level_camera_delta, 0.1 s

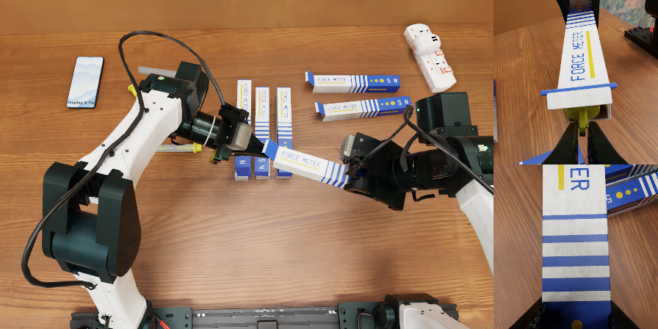R 188 610 186, -49 86 16, 31 0 95, 32. L 23 612 243, 92 31 -25, -31 15 -94, 7. Camera 801, -1 94 34, 100 1 0

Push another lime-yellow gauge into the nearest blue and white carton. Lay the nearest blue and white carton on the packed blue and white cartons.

R500500499500500500498 L507497499495499499495
